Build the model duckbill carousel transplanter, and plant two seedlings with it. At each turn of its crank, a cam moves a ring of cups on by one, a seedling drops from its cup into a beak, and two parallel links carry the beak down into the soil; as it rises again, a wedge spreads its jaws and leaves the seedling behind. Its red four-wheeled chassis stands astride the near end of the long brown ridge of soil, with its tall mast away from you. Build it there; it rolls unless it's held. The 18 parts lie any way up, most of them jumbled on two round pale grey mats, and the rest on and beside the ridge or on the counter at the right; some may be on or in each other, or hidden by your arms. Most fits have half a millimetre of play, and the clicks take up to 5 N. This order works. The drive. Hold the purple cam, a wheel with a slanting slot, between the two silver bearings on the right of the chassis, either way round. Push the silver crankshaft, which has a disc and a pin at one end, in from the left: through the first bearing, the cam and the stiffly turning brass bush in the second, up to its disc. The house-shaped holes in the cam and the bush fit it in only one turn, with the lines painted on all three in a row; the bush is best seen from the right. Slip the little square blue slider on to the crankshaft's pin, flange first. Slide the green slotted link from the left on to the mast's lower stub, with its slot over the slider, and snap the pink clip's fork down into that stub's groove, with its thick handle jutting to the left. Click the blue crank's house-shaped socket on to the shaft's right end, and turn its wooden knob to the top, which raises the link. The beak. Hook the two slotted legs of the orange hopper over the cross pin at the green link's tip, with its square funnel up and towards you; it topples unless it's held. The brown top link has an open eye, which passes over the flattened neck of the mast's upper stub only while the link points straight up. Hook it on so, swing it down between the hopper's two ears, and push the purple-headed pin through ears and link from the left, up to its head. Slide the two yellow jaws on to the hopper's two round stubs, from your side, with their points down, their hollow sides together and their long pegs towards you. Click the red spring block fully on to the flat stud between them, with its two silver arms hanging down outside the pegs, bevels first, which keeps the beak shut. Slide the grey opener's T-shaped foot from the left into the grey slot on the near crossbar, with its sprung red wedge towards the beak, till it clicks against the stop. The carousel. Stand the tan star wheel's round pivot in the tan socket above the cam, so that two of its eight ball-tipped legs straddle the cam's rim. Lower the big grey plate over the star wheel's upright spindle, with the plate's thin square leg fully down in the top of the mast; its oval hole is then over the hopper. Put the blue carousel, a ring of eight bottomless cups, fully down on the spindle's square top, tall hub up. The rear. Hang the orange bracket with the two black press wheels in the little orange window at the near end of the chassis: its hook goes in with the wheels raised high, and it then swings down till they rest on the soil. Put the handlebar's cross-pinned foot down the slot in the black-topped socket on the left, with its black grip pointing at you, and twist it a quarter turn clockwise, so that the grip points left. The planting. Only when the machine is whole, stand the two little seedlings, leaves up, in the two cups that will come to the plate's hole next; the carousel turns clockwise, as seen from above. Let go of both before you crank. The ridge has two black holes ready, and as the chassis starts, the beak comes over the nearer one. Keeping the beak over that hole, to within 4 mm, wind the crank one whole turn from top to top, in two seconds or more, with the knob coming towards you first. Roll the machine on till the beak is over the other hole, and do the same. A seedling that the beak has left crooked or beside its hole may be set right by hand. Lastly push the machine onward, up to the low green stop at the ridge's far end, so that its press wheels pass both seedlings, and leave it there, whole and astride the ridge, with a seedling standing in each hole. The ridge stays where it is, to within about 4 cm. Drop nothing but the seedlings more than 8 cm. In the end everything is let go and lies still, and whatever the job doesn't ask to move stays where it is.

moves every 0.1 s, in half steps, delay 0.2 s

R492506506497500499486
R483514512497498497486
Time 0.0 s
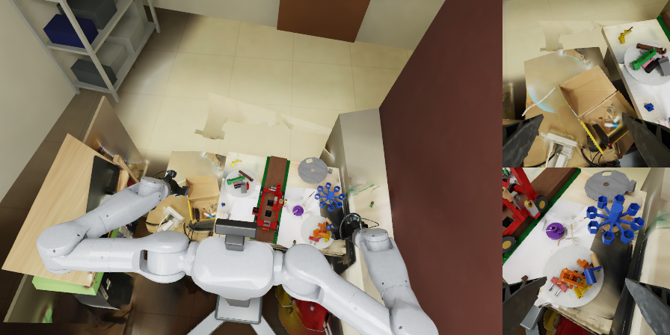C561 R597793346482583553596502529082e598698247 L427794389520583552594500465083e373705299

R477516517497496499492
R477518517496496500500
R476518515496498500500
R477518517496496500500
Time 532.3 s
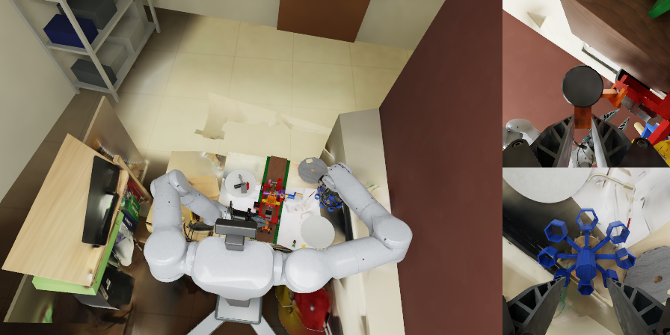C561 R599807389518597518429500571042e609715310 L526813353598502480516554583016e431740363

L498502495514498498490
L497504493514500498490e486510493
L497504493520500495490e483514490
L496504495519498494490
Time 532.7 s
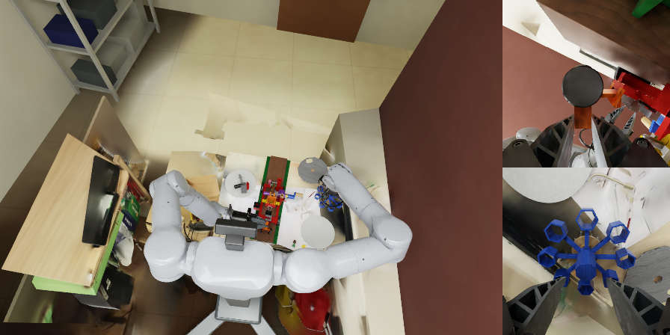C561 R599807389518597518429500571042e609715310 L526813352598502480517541589016e430741362

L498504495514500496490
L498506495514500498490
L498508495519500498490e483512490
L496508491521500497490e474518485
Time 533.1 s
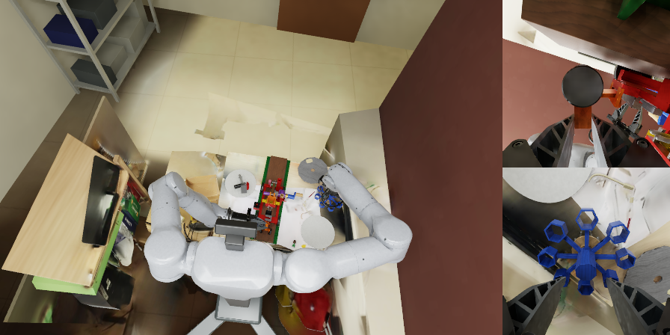C561 R599807389518597518429500571042e609715310 L526814351598501480519529594016e429743361

L497504499514496496490
L497504497514498496490
L496506495518500496490
L497506497518498496490e475520483
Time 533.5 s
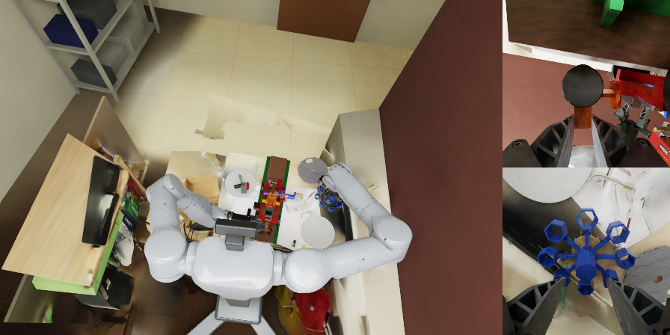C561 R599807389518597518429500571042e609715310 L525815350598502480519517597016e427744360

L497506499515498495490e471522480
L498504501507498497490
hold
hold
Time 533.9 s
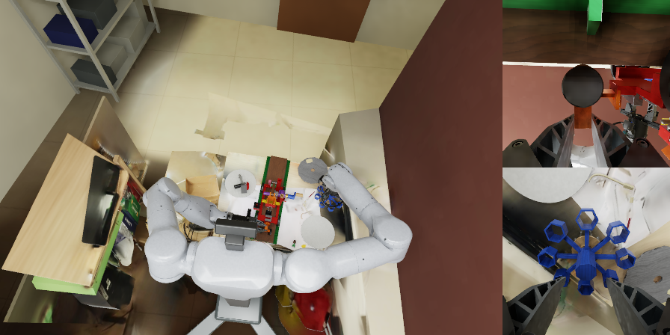C561 R599807389518597518429500571042e609715310 L525816348598502479520503598016e423748357

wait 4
R503508501
R503516503
R503520503
R503518503
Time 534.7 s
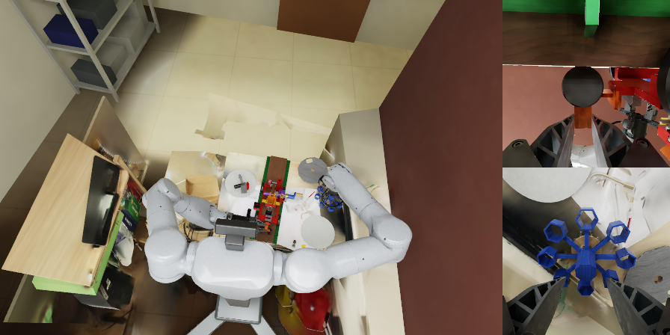C561 R599808389518597518429500571042e609715310 L525816348598501480520503598016e423748357

R503516503
R503512501
R503512501
R503512501
